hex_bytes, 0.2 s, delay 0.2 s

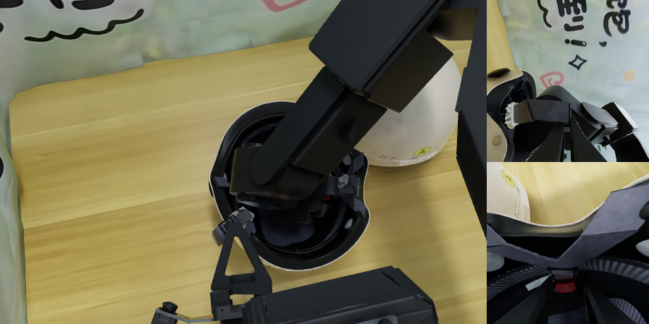R 129 654 157, 68 74 1, -12 13 -98, 32. L -9 507 76, -11 -6 99, 1 -100 -6, 5. Camera 726, 0 95 31, 100 0 0

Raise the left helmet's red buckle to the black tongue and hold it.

7FB7FE80B800800800BB4800800800800800800FFF
